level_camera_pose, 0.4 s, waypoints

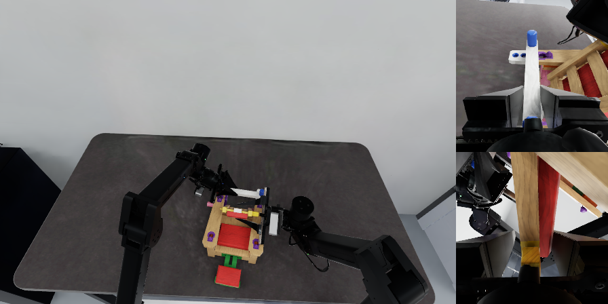R 47 692 353, -99 1 15, -13 48 -87, 41. L 39 745 461, 84 51 -18, -15 -11 -98, 20. Camera 886, 1 75 66, 100 -2 0
R512673338401501515487548413041 L510686365584551482485489402020

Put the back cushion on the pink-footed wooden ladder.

L510684369584551481484490402000
